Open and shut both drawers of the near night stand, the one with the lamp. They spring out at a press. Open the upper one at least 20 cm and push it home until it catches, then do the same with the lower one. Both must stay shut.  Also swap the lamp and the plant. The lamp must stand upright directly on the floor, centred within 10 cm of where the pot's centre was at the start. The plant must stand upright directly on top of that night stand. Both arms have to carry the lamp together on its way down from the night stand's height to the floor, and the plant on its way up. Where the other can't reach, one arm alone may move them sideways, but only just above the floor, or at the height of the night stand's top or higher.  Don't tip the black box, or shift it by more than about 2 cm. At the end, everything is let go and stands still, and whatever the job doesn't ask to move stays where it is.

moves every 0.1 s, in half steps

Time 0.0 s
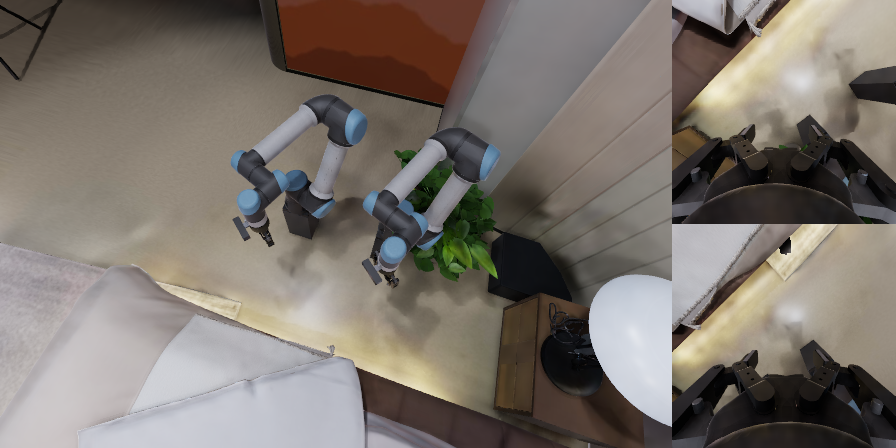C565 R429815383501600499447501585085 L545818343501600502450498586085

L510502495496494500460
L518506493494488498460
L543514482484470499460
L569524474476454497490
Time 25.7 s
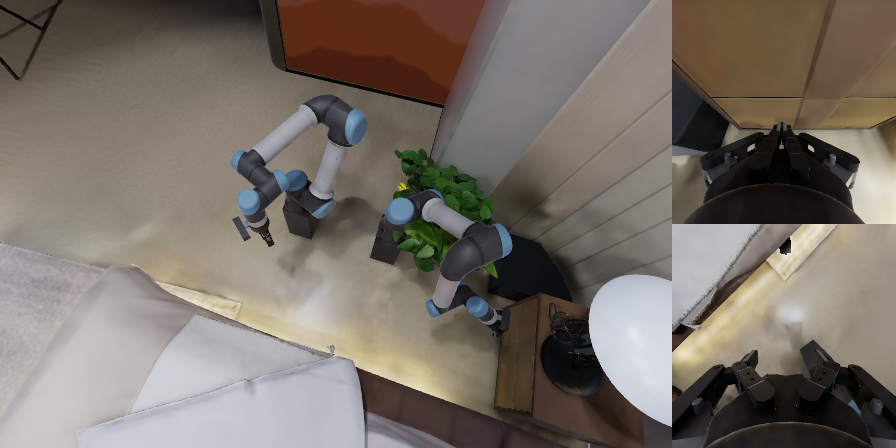C565 R429815383501600499447501585085 L695909304567571478469500405001

L498564502
L498536502
L498520502
L498512502
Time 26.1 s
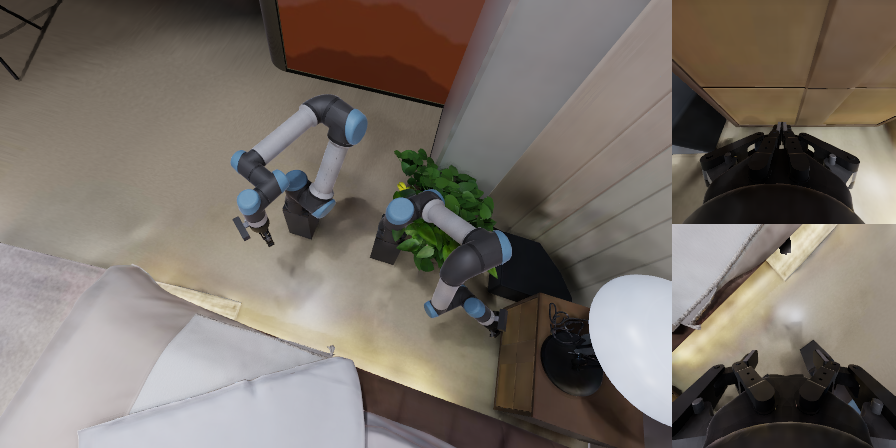C565 R429815383501600499447501585085 L695914304567571478469500405001

L498510500
L500508500
L500504500
hold
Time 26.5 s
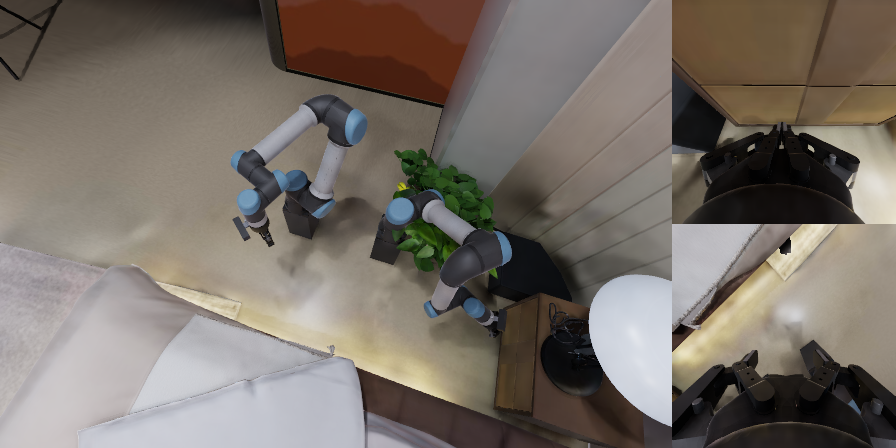C565 R429815383501600499447501585085 L695915304567571478469500405001

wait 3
L508498498500500498499
L514498495
L530498490
L541500488
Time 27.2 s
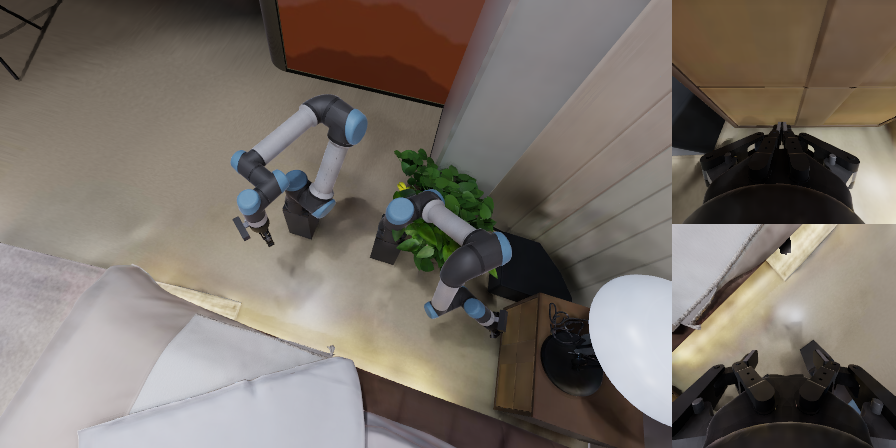C565 R429815383501600499447501585085 L696915303567571477468500405001

L551500487
L557500487
L555500487
L552502489502500498499
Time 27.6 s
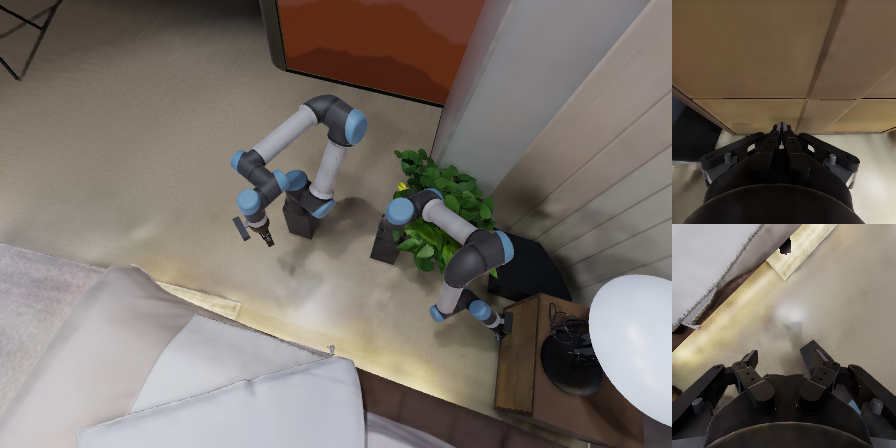C565 R429815383501600499447501585085 L702915301567570477468500405001

L540502492
L532502496
L524502499
L520502499
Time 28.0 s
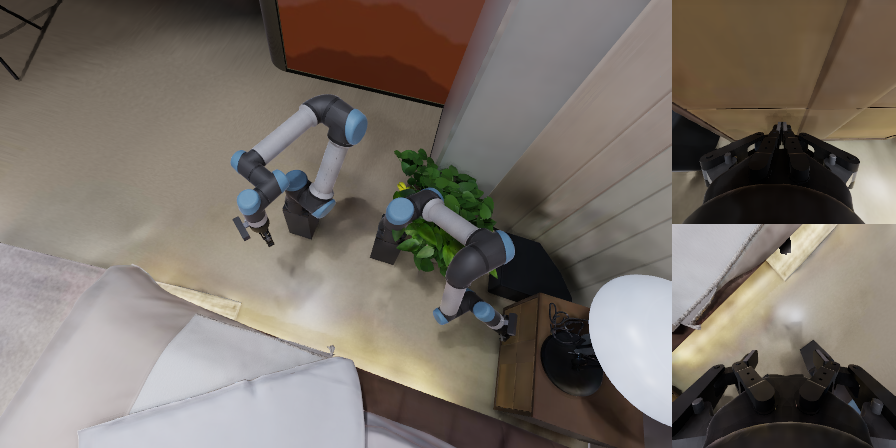C565 R429815383501600499447501585085 L706915299568570477468500405001

L516502499
L516502499
L514502501
L516502501
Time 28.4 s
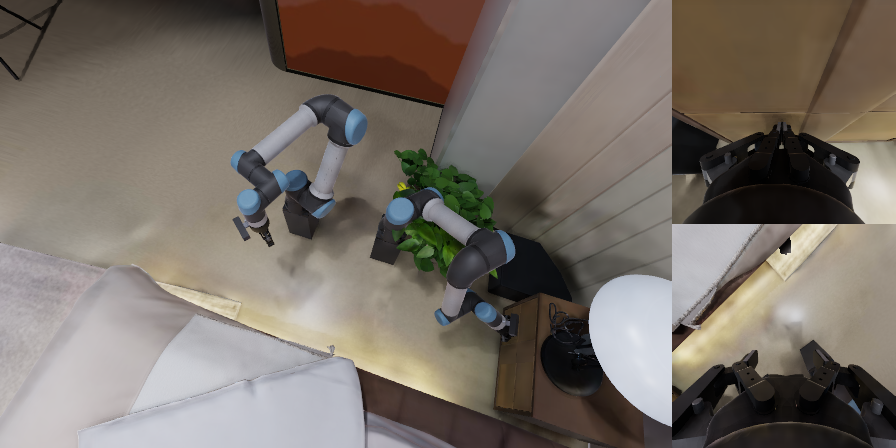C565 R429815383501600499447501585085 L707914299568570477468500405001

L514504501
L512504501
L510504503
L506502504
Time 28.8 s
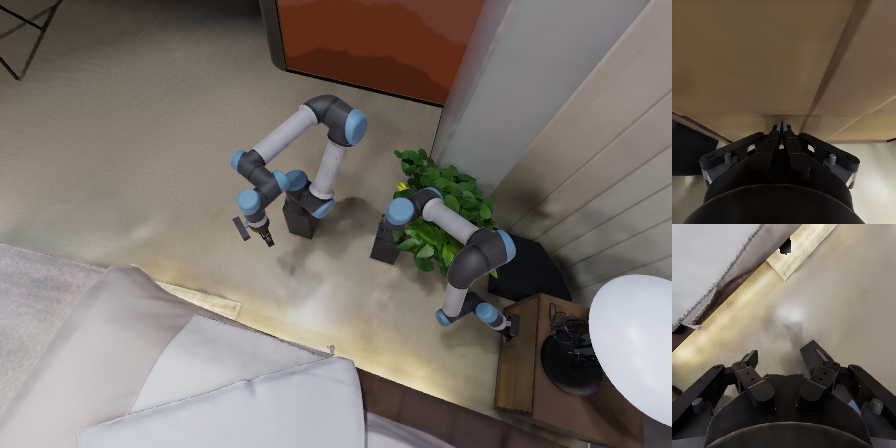C565 R429815383501600499447501585085 L708915299568570477468500405001

L500500500
L500500500
hold
hold
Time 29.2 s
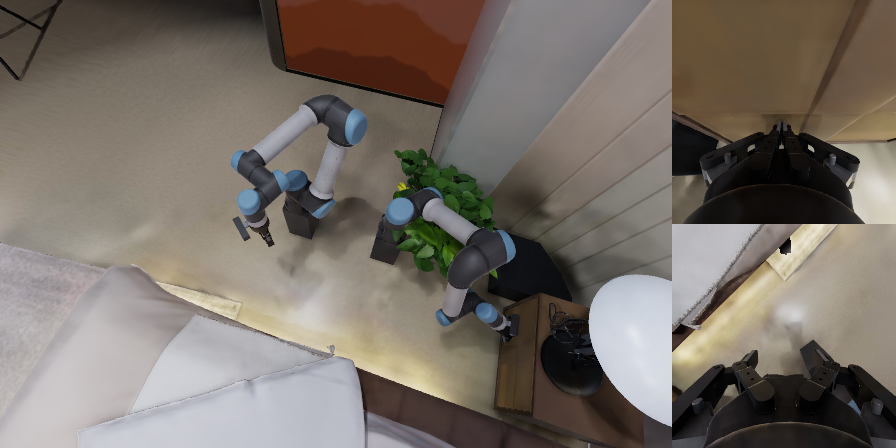C565 R429815383501600499447501585085 L708915299568570478468501405001

L417494530
L335490563500500502499
L335454561
L362420551
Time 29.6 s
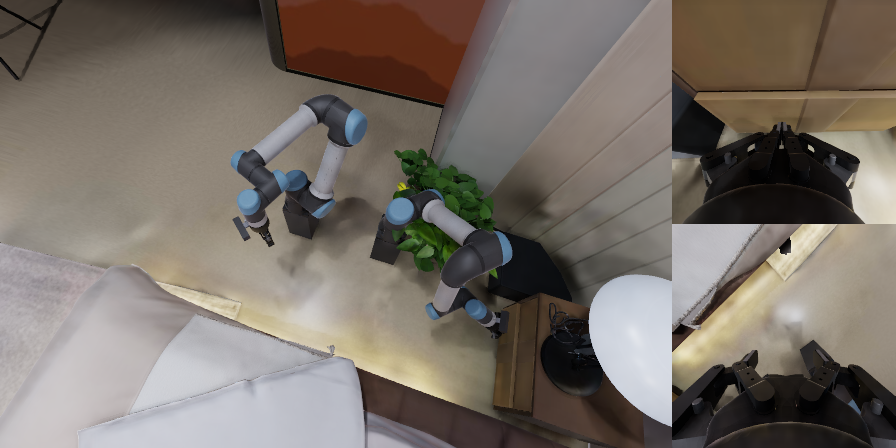C565 R429815383501600499447501585085 L695914303567571478468501405001

L437406527
L502402504
L524426495
L528450495
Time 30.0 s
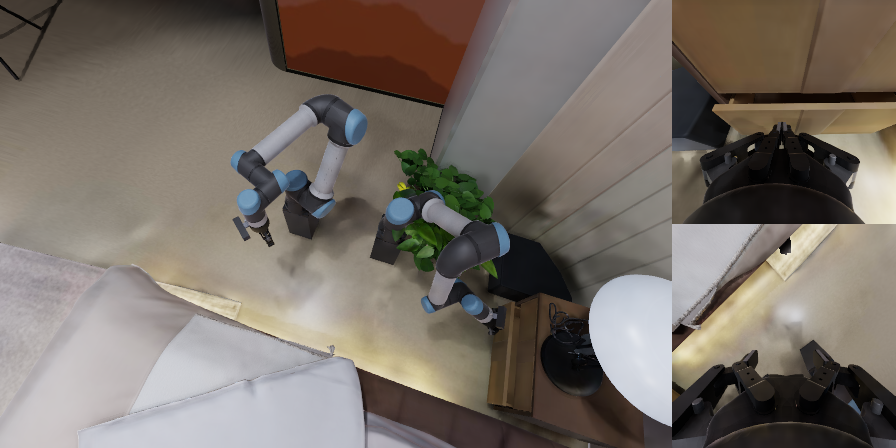C565 R429815383501600499447501585085 L690904305567571478468501405001

L520470497
L512482499
L508488500
L506490500
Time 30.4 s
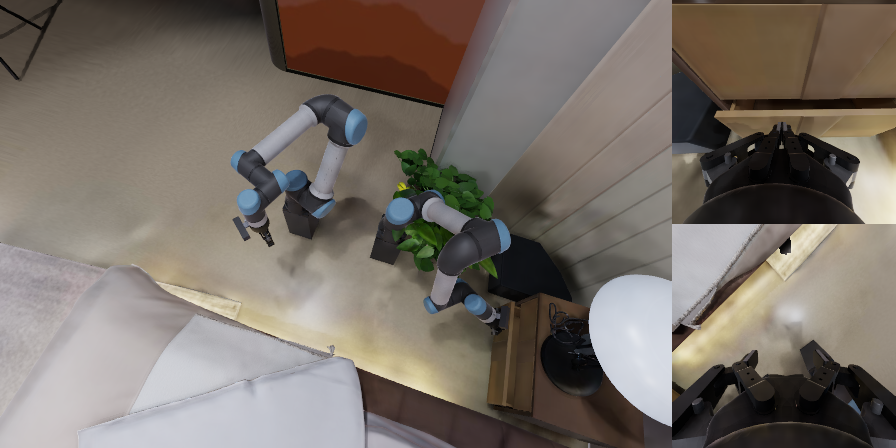C565 R429815383501600499447501585085 L692901305567571478468501405001

L504492500
L502496500
hold
hold
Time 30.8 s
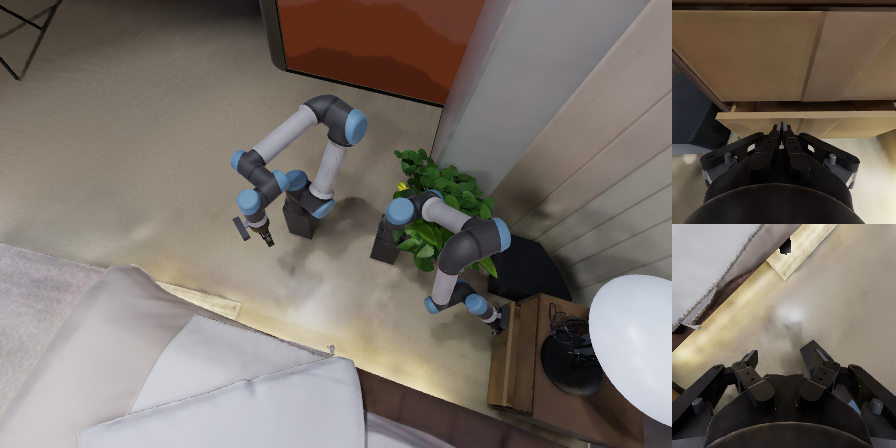C565 R429815383501600499447501585085 L693900305567571478468500405001

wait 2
L514502495
L526504491
L553506483
L575510476
L581518476
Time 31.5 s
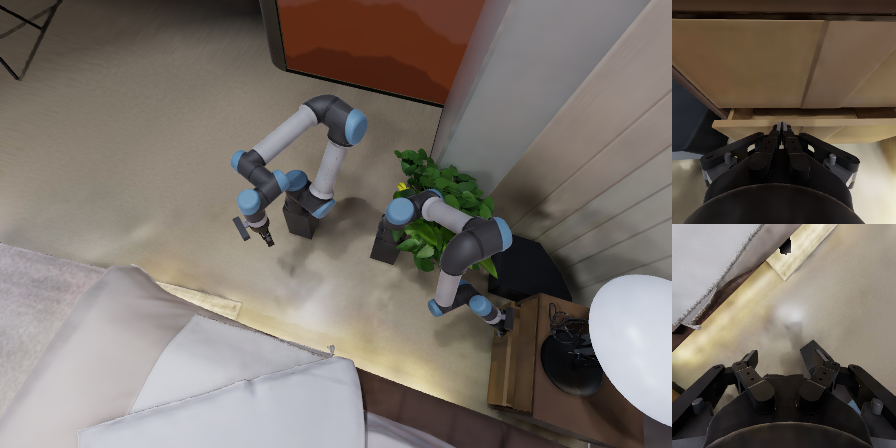C565 R429815383501600499447501585085 L698900303567570477468500405001

L581526476500500502499
L559532483
L540536490
L522536497
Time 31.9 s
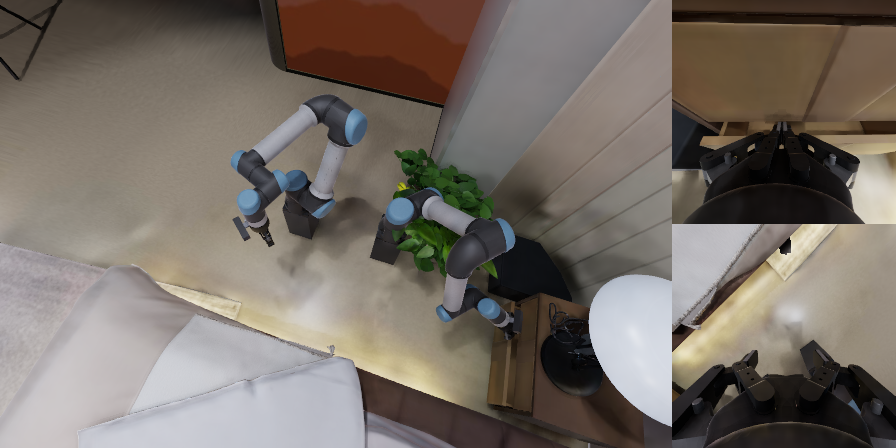C565 R429815383501600499447501585085 L706902300567570477468499405001

L510538499502500504499
L502534502504500506499
L496530504505500510499
L494524504505500512499
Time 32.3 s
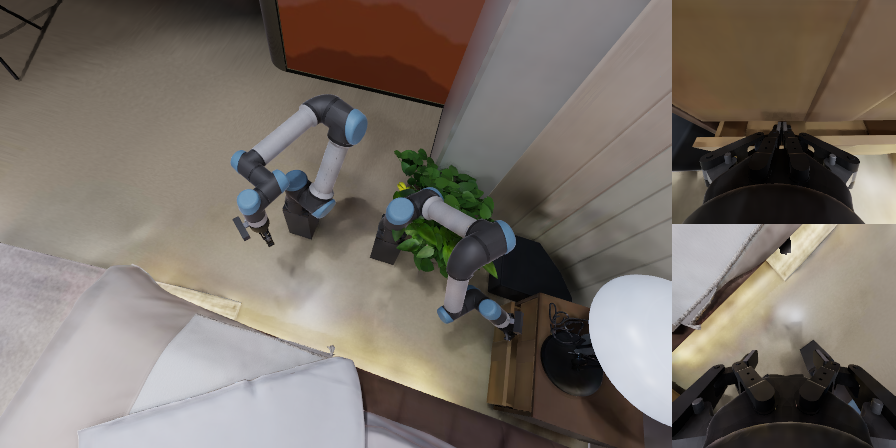C565 R429815383501600499447501585085 L707905300566572477468499405001

L492522504505500514499
L492518504505500514499
L490516505507500514499
L490514505507500514499
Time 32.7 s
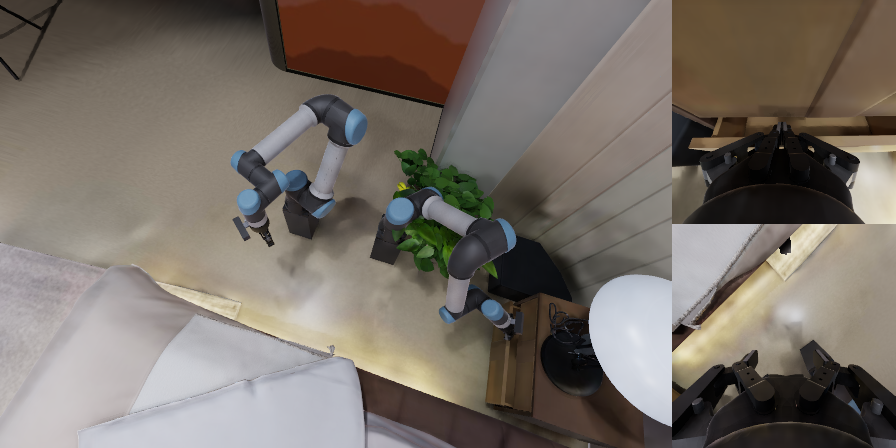C565 R429815383501600499447501585085 L706907300562576479468500405001

L490514505507500514499
L488514505505500516499
L488514505505498516499
L480514507507498520499
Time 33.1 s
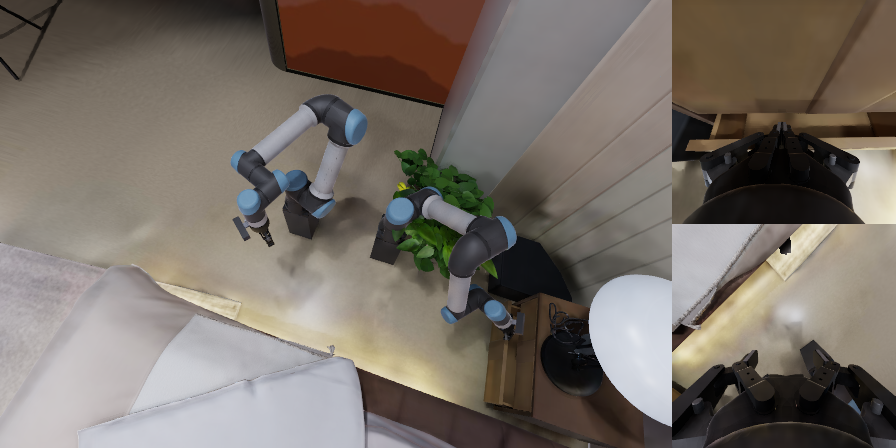C565 R429815383501600499447501585085 L705908300557580480468500405001

L474514509507498522499
L467512514509500526499
L459512516509500528499
L449510519509500528499
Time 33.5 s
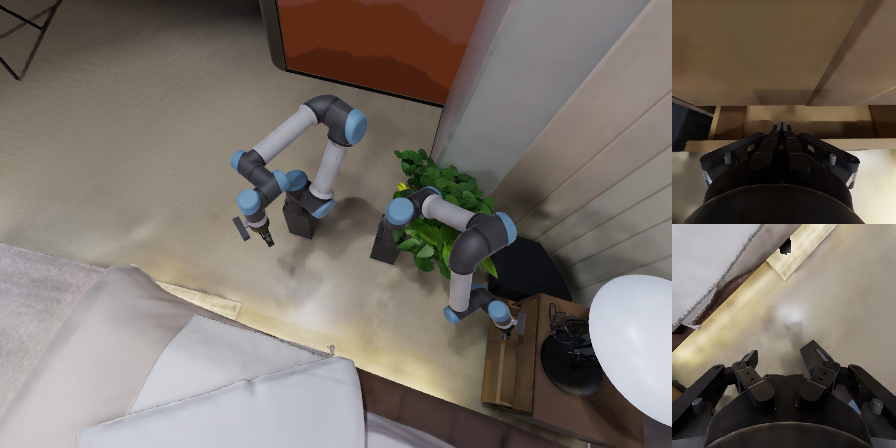C565 R429815383501600499447501585085 L701909301550585483468500405001

L441510523509500526499
L433510526509500526499
L429508526509500524499
L425508526507500520499
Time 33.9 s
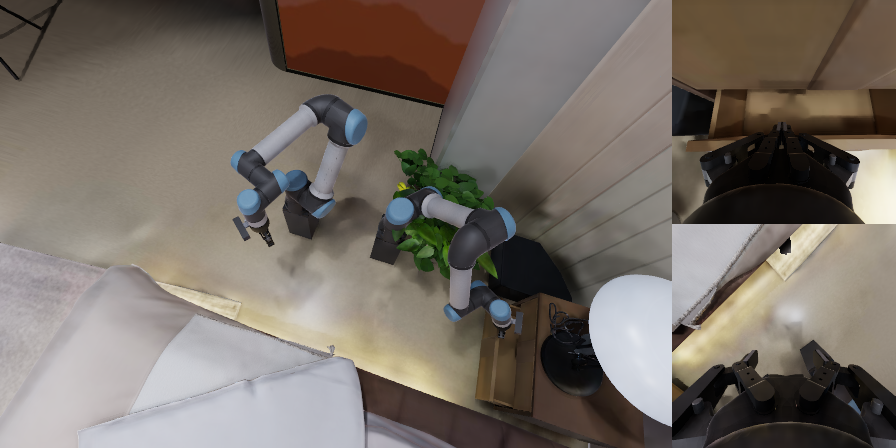C565 R429815383501600499447501585085 L695910304541590486469500405001

L421506526507500516499
L419506526505500512499
L419504528502500508499
L417504528
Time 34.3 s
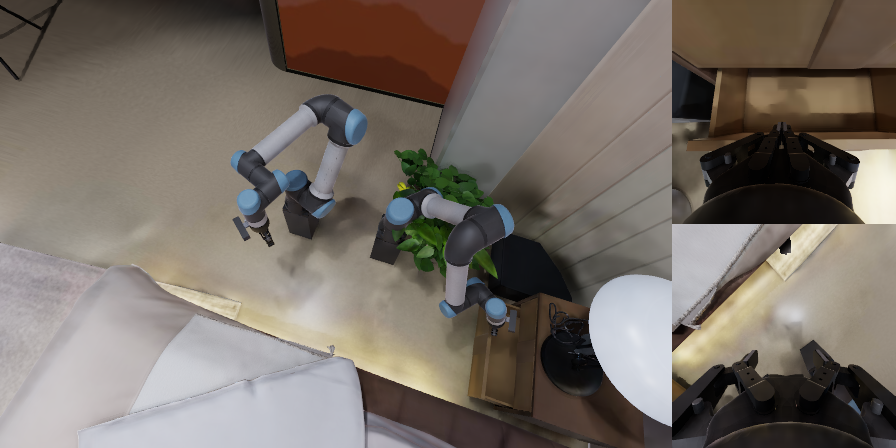C565 R429815383501600499447501585085 L686910307536592488469500405001

L417504528
L417504526
L417504526
L417504526
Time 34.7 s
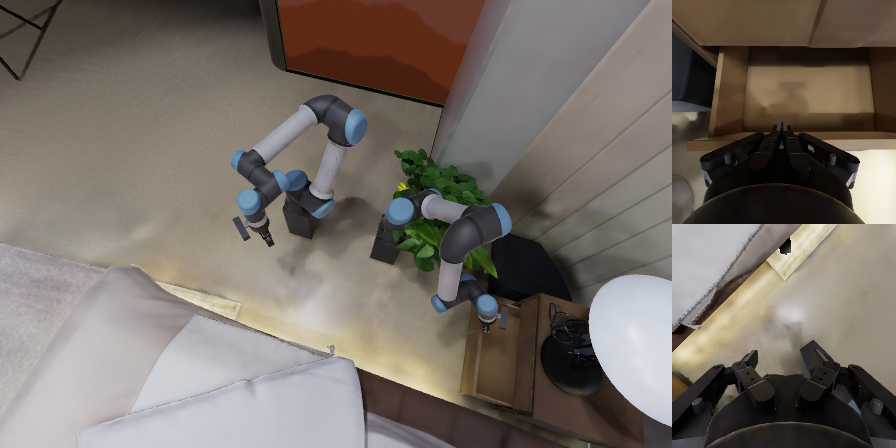C565 R429815383501600499447501585085 L677910310535593488469499405001

L419502526
L427502524
L437502521
L455502514
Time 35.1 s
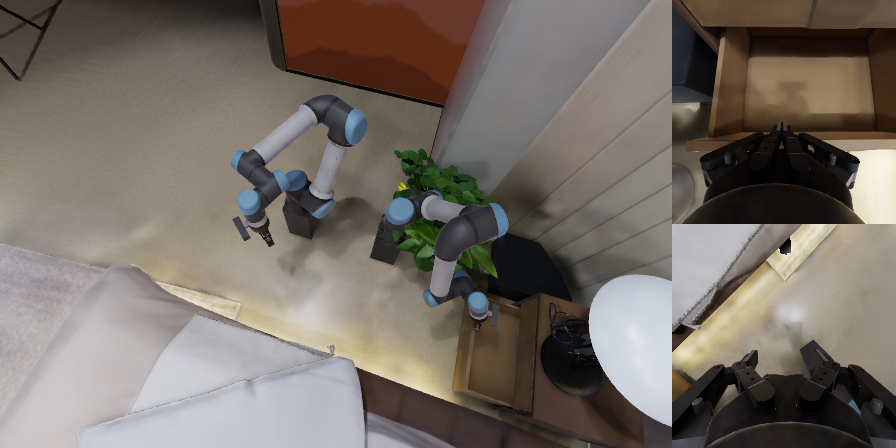C565 R429815383501600499447501585085 L668910313535593488469499405001

L470502510
L482502507
L488502505
L492502502
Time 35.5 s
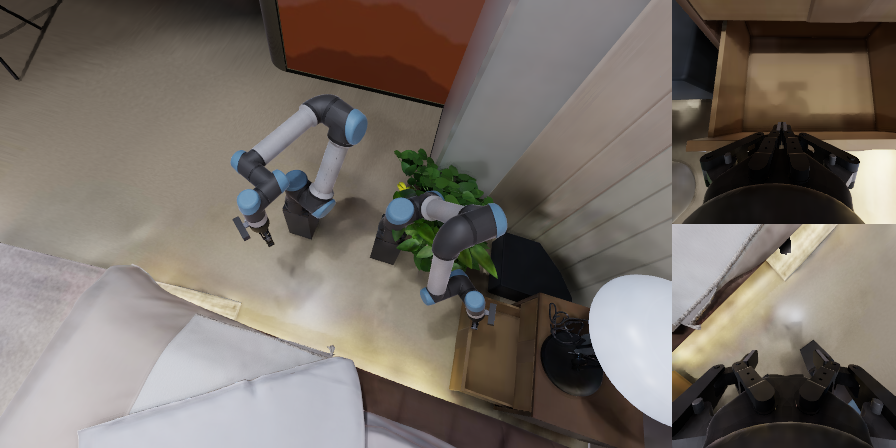C565 R429815383501600499447501585085 L666910314535593488469499405001

L494502502
L496502500
hold
hold
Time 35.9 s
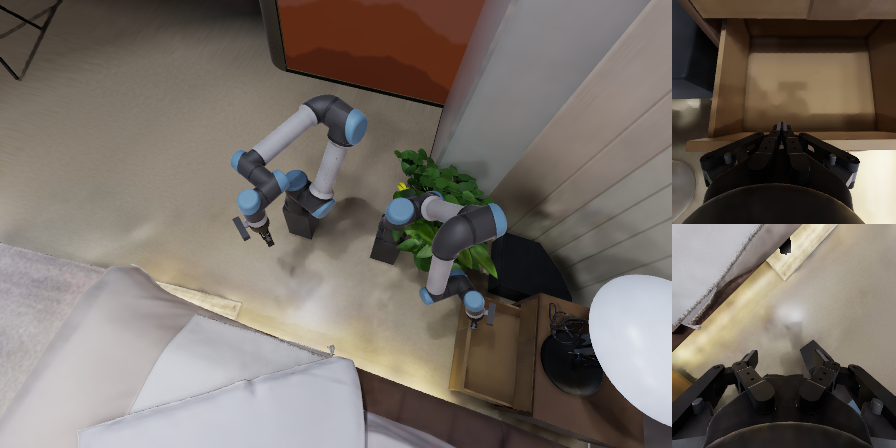C565 R429815383501600499447501585085 L665911314535593488469499405001

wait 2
L504486500500500496499
L504472500498500492499
L490450505495500480499
L474432509490500470499
L433440524486500459499
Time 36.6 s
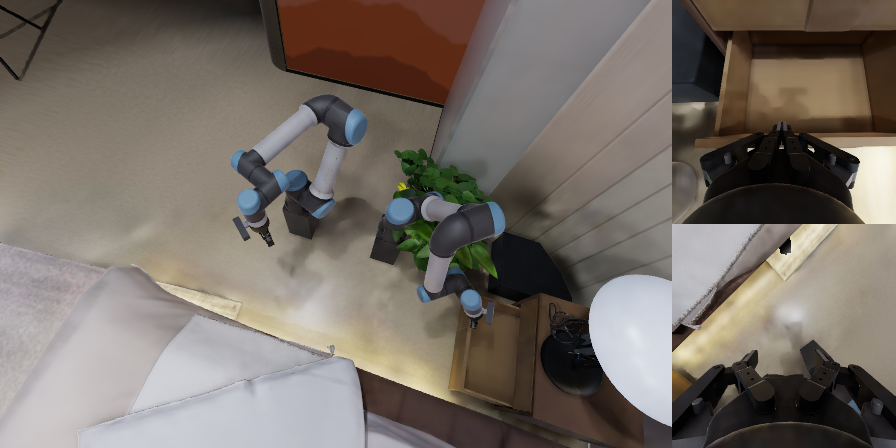C565 R429815383501600499447501585085 L664906314541590487469500405001

L394452536483500449499
L394504536483500449499
L405548531483500451499
L443574521486500461499
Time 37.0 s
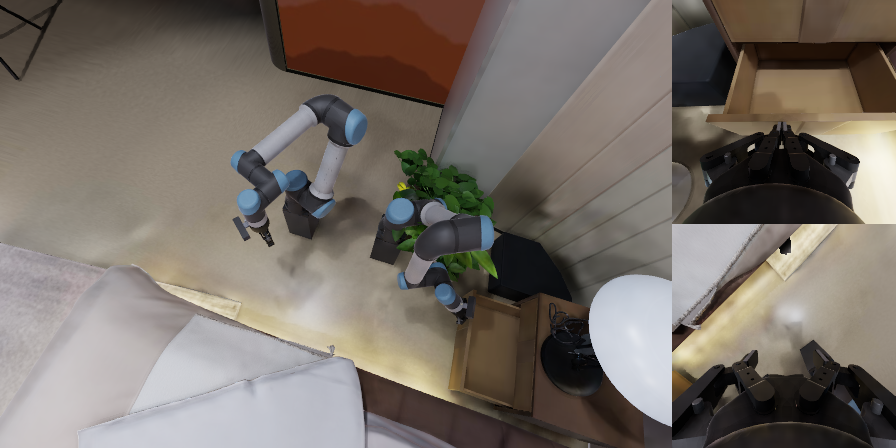C565 R429815383501600499447501585085 L652905318558579481469501405001

L477588511488500469499
L502570504493500478499
L518548499495500486499
L528528495498500492499
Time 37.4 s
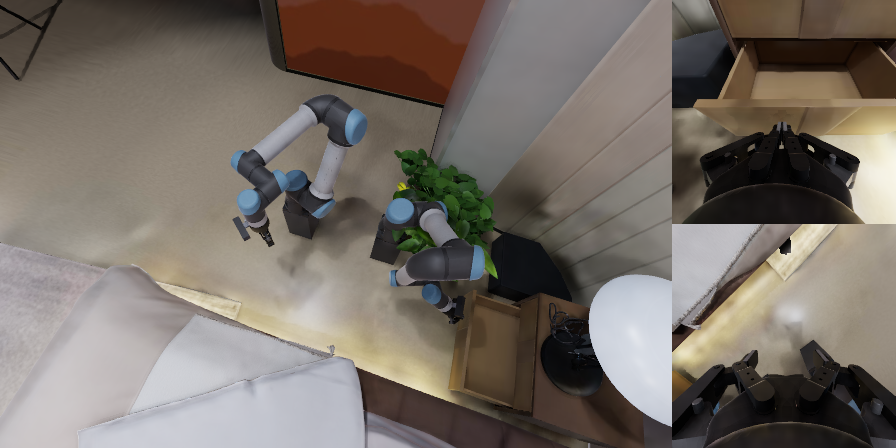C565 R429815383501600499447501585085 L650913318566572478469500405001

L532516492
L541508488
L549506485
L563504481
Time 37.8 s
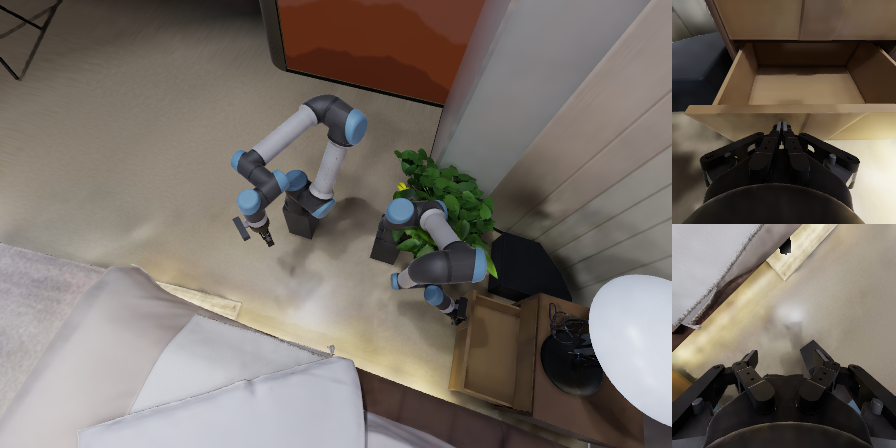C565 R429815383501600499447501585085 L655915317567571478468500405001

L573504478
L591504473
L603502469
L614502466
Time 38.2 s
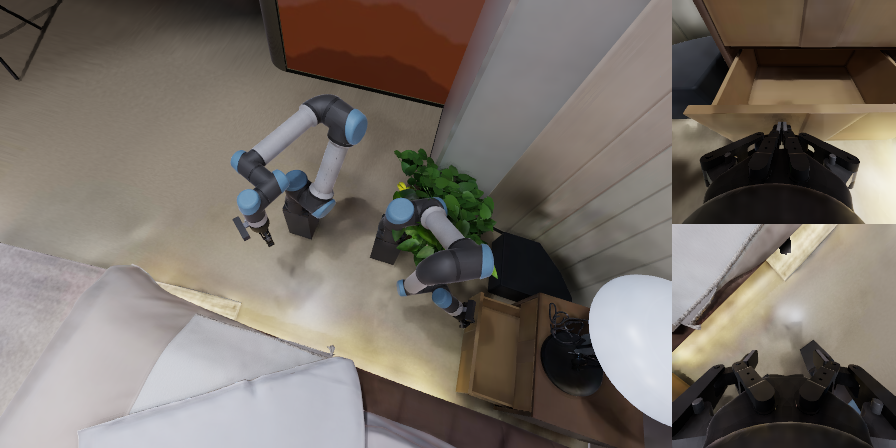C565 R429815383501600499447501585085 L664915313567571478468500405001

L620502464
L624502463
L626504463
L626504463
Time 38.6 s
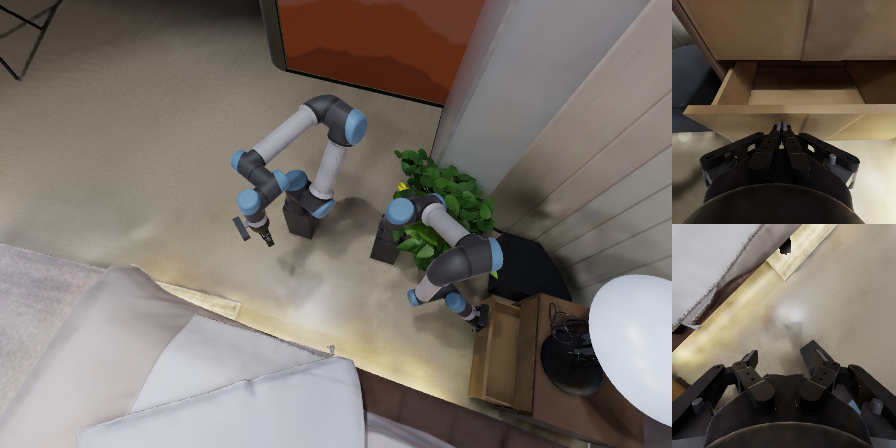C565 R429815383501600499447501585085 L678915309567571478468500405001

L626504463
L620504466
L612504468
L603504473
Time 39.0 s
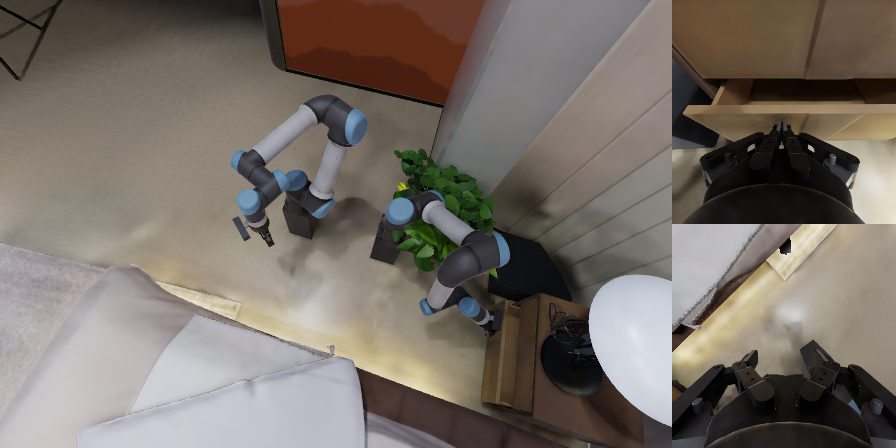C565 R429815383501600499447501585085 L692915304567571478468500405001

L593504475
L583504478
L577504480
L561504487
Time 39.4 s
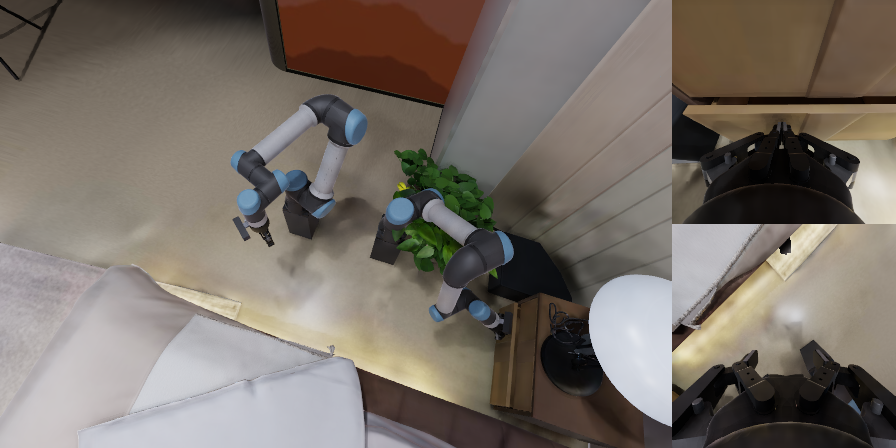C565 R429815383501600499447501585085 L702915301567571478468500405001

L548504492
L536504494
L526504499
L522504499
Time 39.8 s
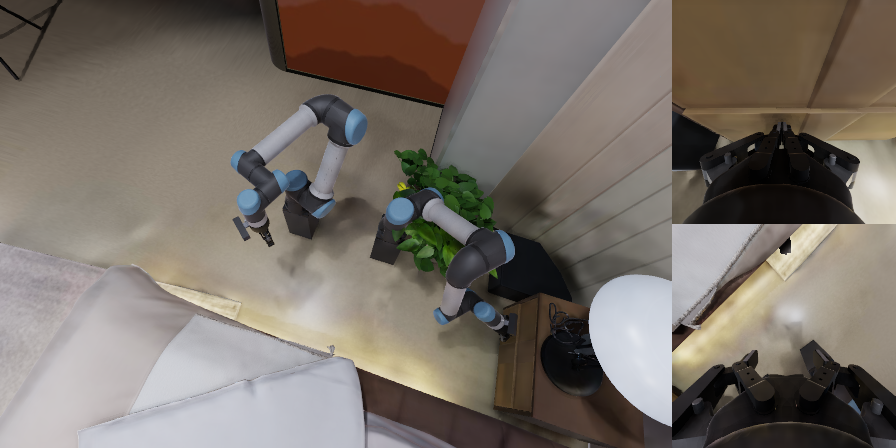C565 R429815383501600499447501585085 L706915299567571477468500405001

L520504501
L520504501
L518504501
L518504501
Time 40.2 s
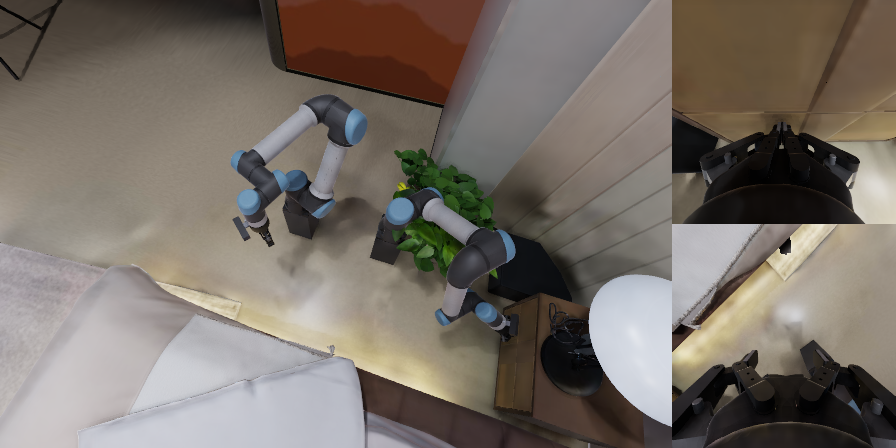C565 R429815383501600499447501585085 L707915299567571477468500405001

L516504501
L512504501
L510504503
L508504504
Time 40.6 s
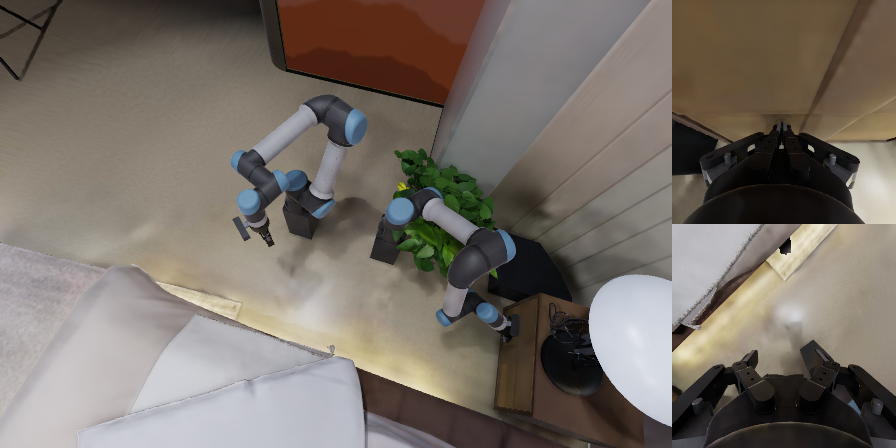C565 R429815383501600499447501585085 L708915298567571478468500405001

L508504504
L506504504
L506504504
L506504504
L506504504
L506504504
L506504504
L506504504
L506504504
L506504504
L500504506500500500540
L492504508500500500540
L473504515500500500540
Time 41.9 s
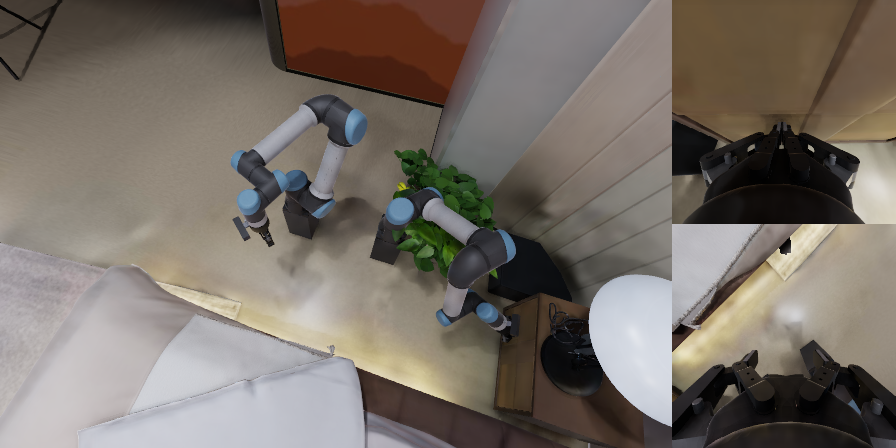C565 R429815383501600499447501585085 L708915299567571477468500405007

L455504522500500500540
L427484526500500498540
L405462527498500494531
L413404513493502482519
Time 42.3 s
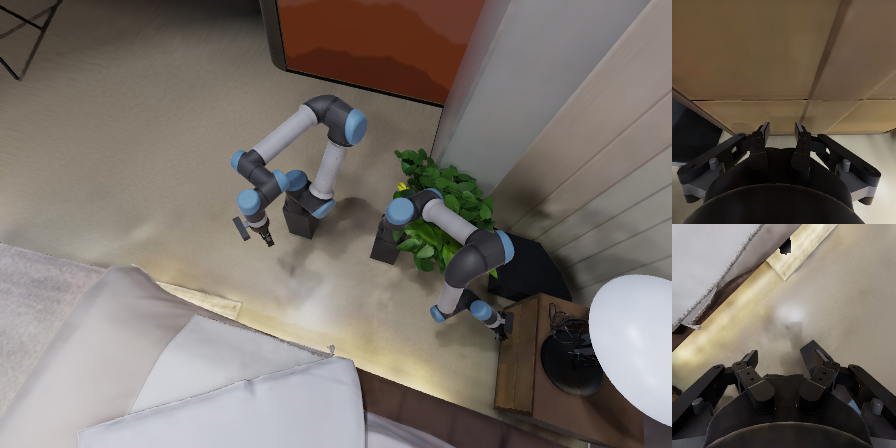C565 R429815383501600499447501585085 L701914302568570478468500405046

L424350500489502473519
L441304485486504465509
L455274476484504459500
L460258472482506457500
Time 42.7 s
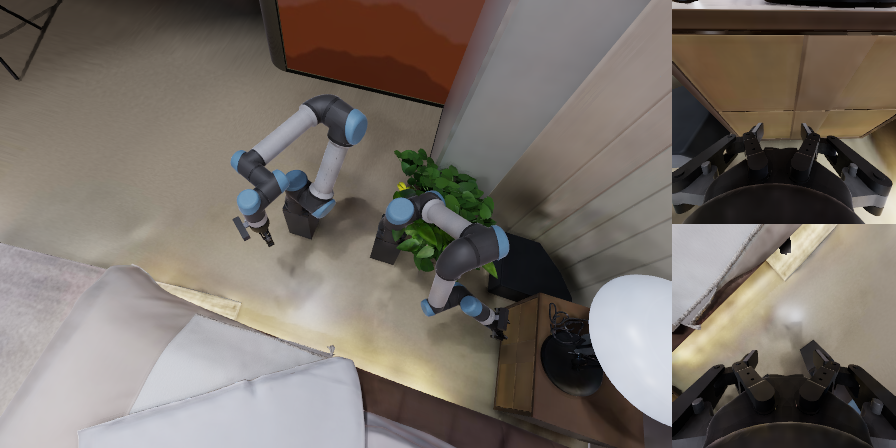C565 R429815383501600499447501585085 L693894300576560473467500406060

L464252470482506455500
L468248468482506455500
L472248465482506455500
L482250461484506457500
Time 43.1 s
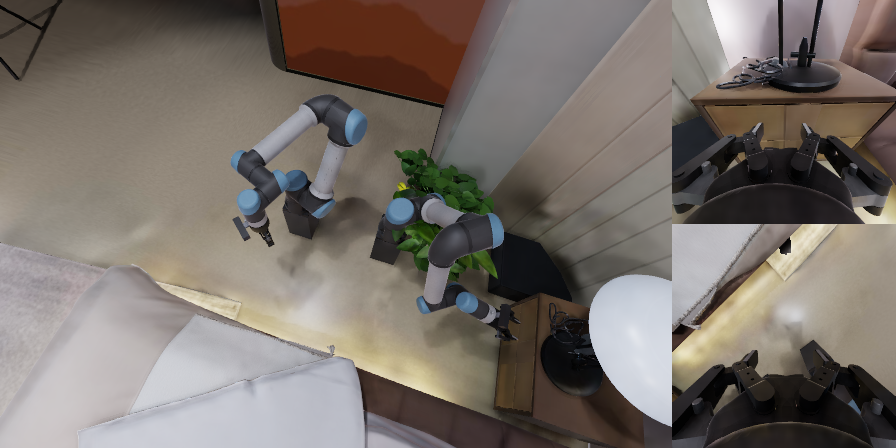C565 R429815383501600499447501585085 L690865296584542467464500407060

L490252458484504459500
L503256452486504463500
L515258445486504465500
L531264438486504469500
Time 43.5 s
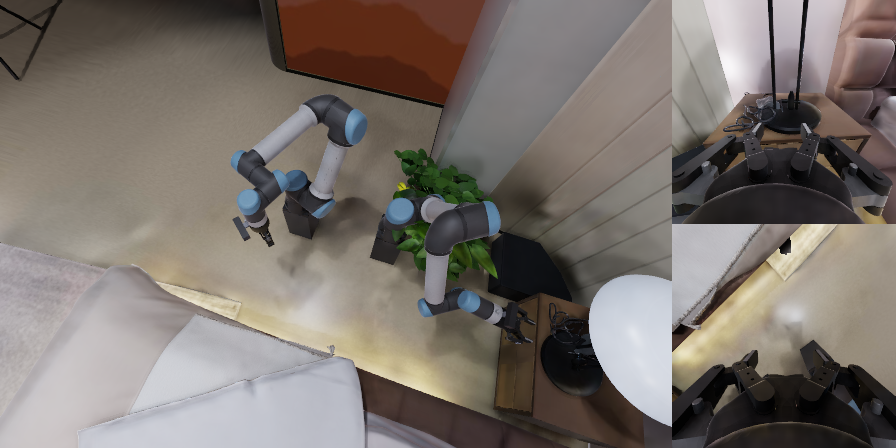C565 R429815383501600499447501585085 L690836290589527464462500407060

L543268432486504471500
L554272427489502475500
L564276427489502477500
L564292431491502478500
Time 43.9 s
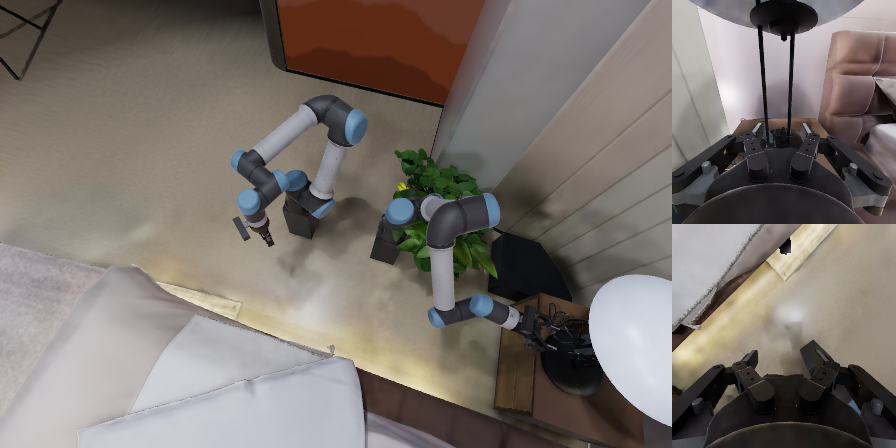C565 R429815383501600499447501585085 L695810281591515461461500408060

L563306435491502480500
L551344449493502484500
L542376462493500488500
L529418476496500492500
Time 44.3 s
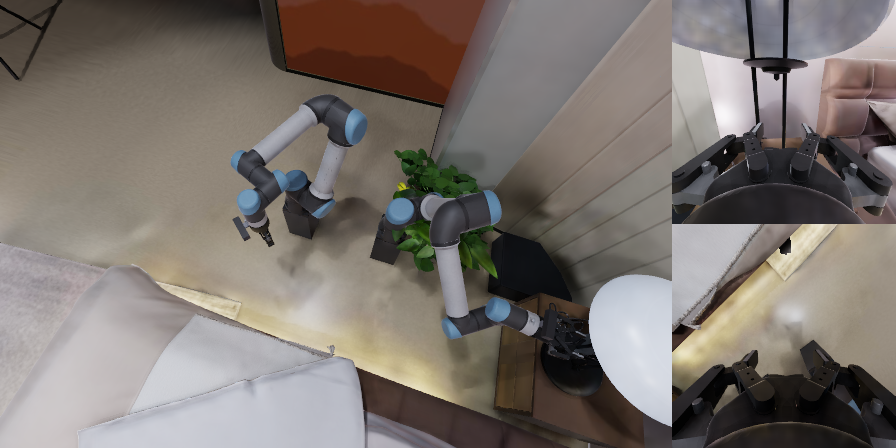C565 R429815383501600499447501585085 L702790274591507460460500408060

L519452487
L512476493
L508490498
L504496500
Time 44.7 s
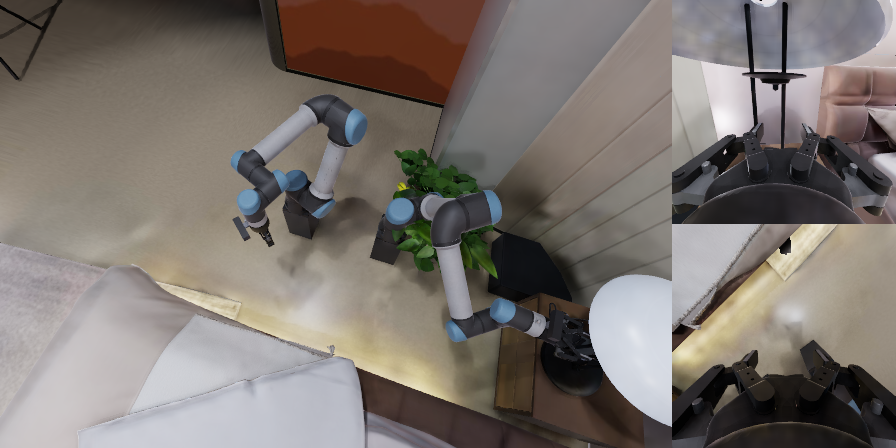C565 R429815383501600499447501585085 L703786273592506460460500408060

hold
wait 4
L514504493
L527504489
L559506473
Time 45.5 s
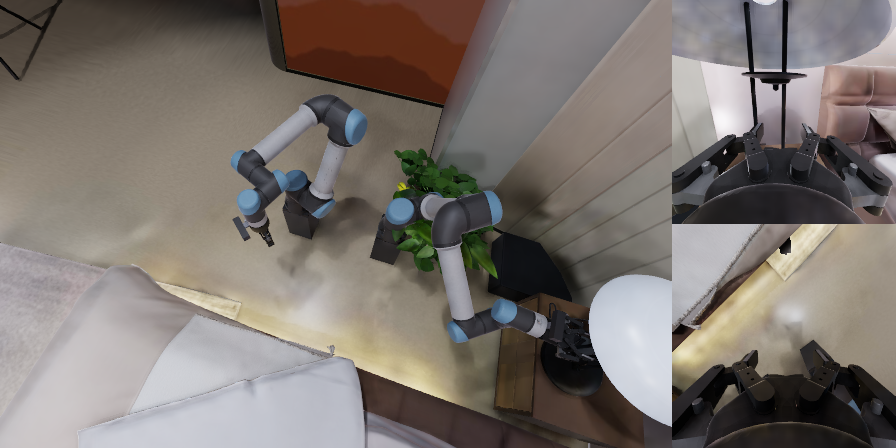C565 R429815383501600499447501585085 L705786272592506460460500408060

L588506461
L606508452
L615508448
L610506450
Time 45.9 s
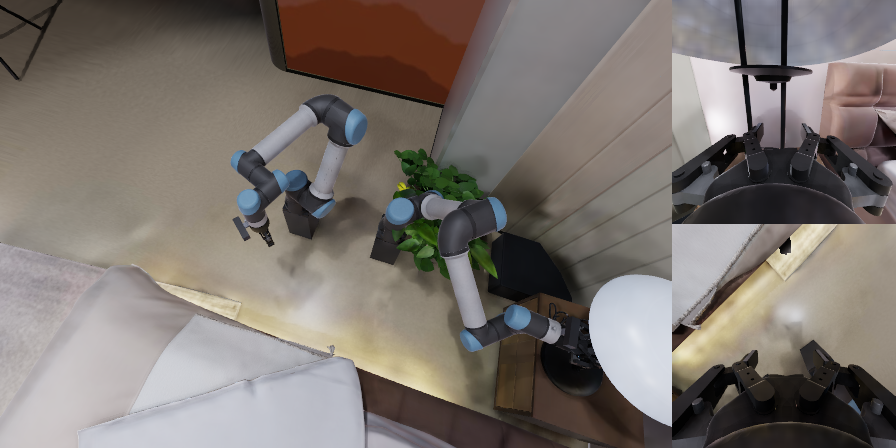C565 R429815383501600499447501585085 L716787267592506460460500408060

L602506455
L592504461
L582504466
L567502472
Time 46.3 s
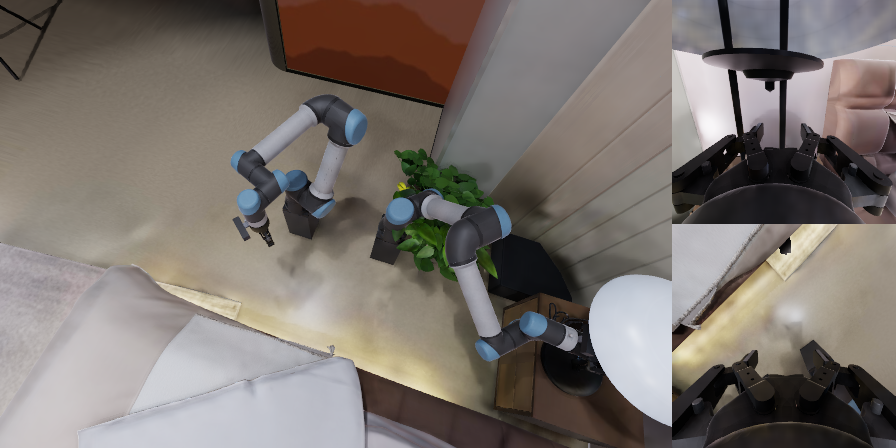C565 R429815383501600499447501585085 L728787262592506460460500408060

L553502477
L535502484
L522500491
L512500493
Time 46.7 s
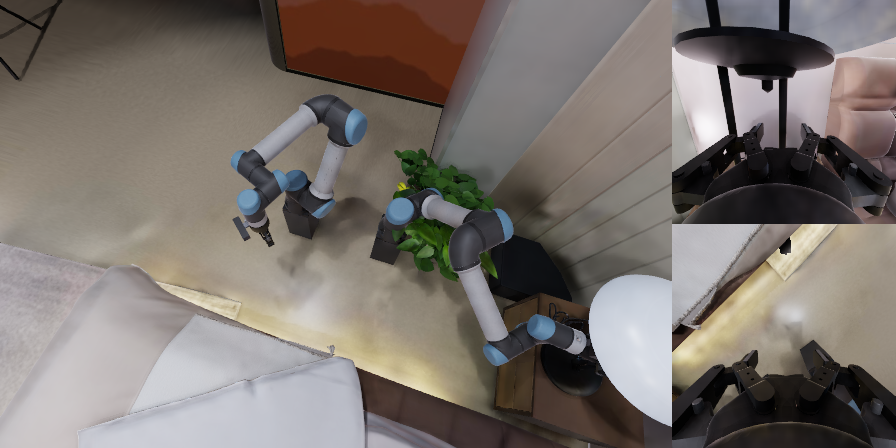C565 R429815383501600499447501585085 L733788260592506460460500408060

L506500498
hold
hold
hold
hold
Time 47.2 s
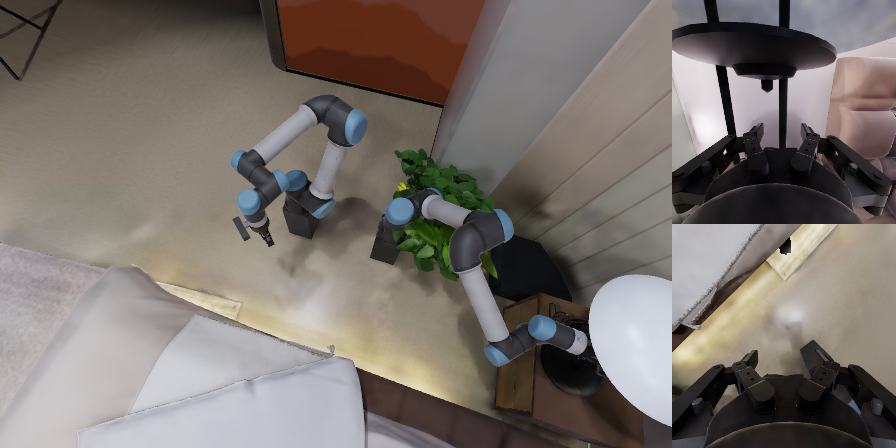C565 R429815383501600499447501585085 L733788260592506460460500408060

L500498500500500498460
L500500500500500498460
L500500500500500500460
hold
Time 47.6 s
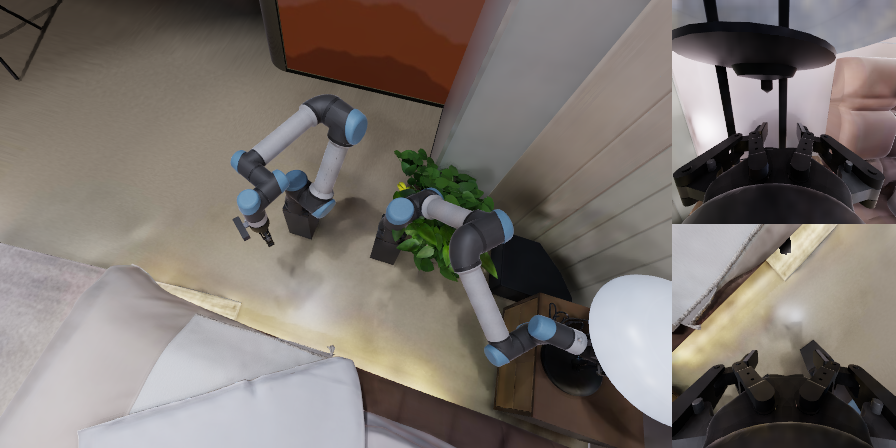C565 R429815383501600499447501585085 L733788260592505460460500408039

L498500500500500500460
L498500500500500500469
L498498500500500500480
L498498500500500500480
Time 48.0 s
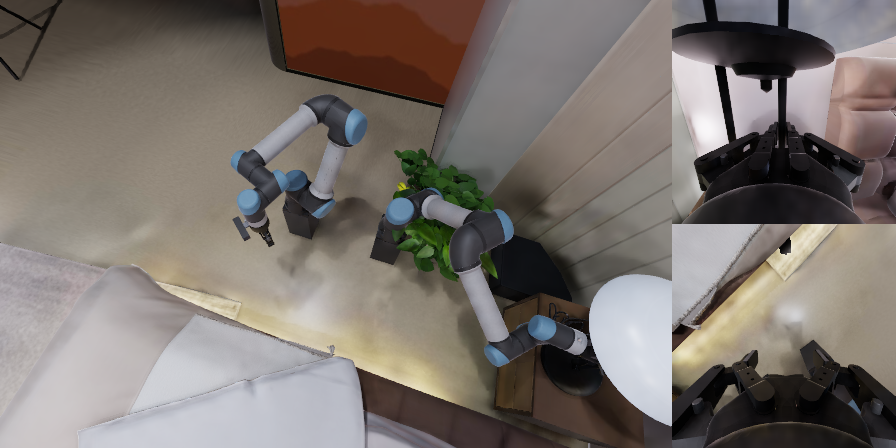C565 R429815383501600499447501585085 L733788260592505460460500408012

L500498500500500500488
L500498500500500500488
L500500500500500500488
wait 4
L500494500
L500490500
L500478500
L500468500
L498456500
